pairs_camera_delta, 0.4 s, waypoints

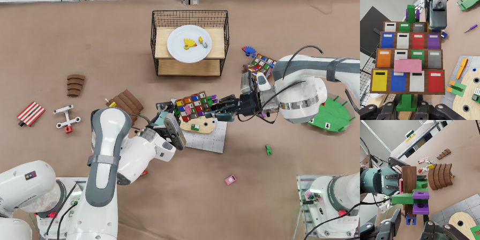R 101 -27 874, -90 16 41, 26 -56 78, 35. L -8 -47 907, 47 -60 65, 38 80 46, 22. Camera 1065, -3 -32 -95

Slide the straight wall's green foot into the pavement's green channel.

R: position x=+2 y=+1 z=-4 rotation rx=+0.1 ry=-0.1 rz=+0.1 grip=+1 | L: position x=+0 y=+0 z=+0 grip=-22
